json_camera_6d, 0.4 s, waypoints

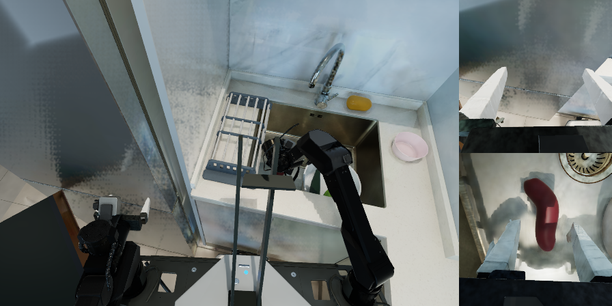R 221 62 1155, 20 8 98, 89 40 -21, 65. L -285 138 754, 0 -61 79, 100 5 4, 101. Camera 866, 1 -52 -85
{"right": {"position": [0.221, 0.062, 1.155], "rotation": [0.407, -0.913, -0.003, 0.892, 0.398, -0.214], "gripper": 0.065}, "left": {"position": [-0.285, 0.138, 0.754], "rotation": [0.070, -0.791, -0.607, 0.998, 0.053, 0.045], "gripper": 0.101}}

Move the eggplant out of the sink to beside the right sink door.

{"right": {"position": [0.231, 0.073, 1.193], "rotation": [0.401, -0.916, 0.017, 0.896, 0.388, -0.218], "gripper": 0.064}, "left": {"position": [-0.285, 0.138, 0.754], "rotation": [0.070, -0.791, -0.607, 0.998, 0.053, 0.045], "gripper": 0.101}}
